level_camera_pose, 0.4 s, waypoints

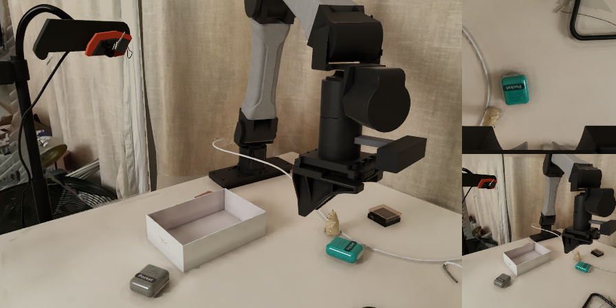R 123 279 521, 2 100 -8, -70 -4 -71, 30. Camera 363, 0 35 94, 100 -1 0
R531570380502600492430496429030

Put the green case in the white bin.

R543570378505599489439494421065
